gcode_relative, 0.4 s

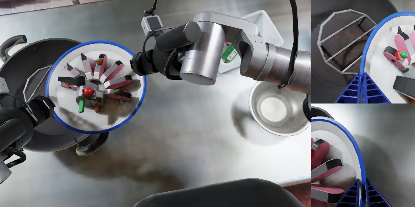R 478 -2 181, 41 43 -81, 23 -90 -36, 12. L 409 255 182, 59 -14 -80, 27 -90 35, 8. Camera 155 11 838, 30 -5 -95, -17 -99 0

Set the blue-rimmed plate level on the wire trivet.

T1 G91 G1 X6.4 Y35.6 Z-0.7 A-0.2 B0.3 C-1.5 S0.0
T2 G91 G1 X9.8 Y37.5 Z0.6 A-0.2 B-0.1 C-1.8 S0.0
